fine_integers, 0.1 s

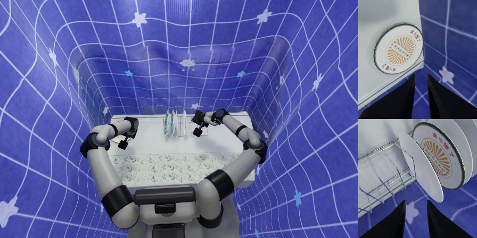R 510 -165 197, 37 42 -83, 27 81 53, 27. L 474 273 178, 35 58 -74, 13 75 65, 16. Camera -124 -36 1270, 52 -3 -85, -6 -100 0
51026,-16548,19749,5285,26988,7260,2714,47425,27265,17818,3487,26621,9623,1620

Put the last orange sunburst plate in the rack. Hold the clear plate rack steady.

50763,-17595,19258,5847,26811,8021,2804,47382,26968,16329,4203,26617,9536,1631
